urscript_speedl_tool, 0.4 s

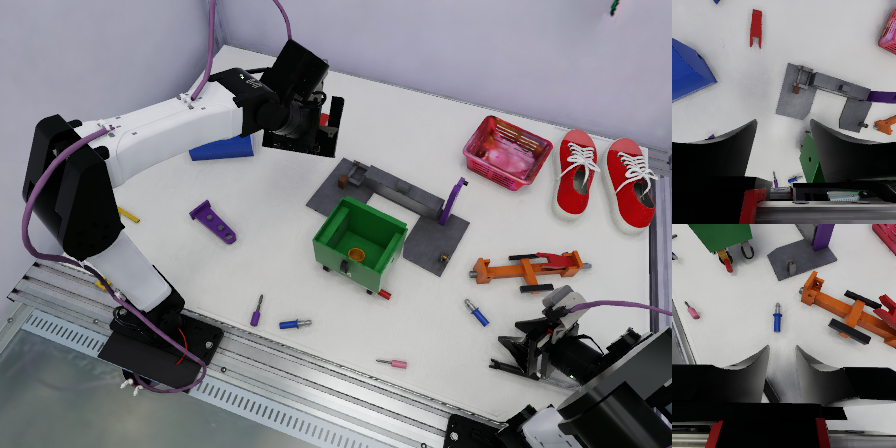R 313 763 256, -56 40 73, 80 4 59, 42. L -44 634 564, 26 77 58, 95 -11 -29, 84. Camera 800, 1 85 53, 100 -1 0

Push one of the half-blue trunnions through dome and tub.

speedl(in_tool([-0.001, -0.001, 0.005, 0.00, 0.01, 0.00]), a=5) # right
rq_move(133) # right
speedl(in_tool([0.033, -0.106, 0.030, 0.12, 0.26, -0.08]), a=5) # left
rq_move(11) # left
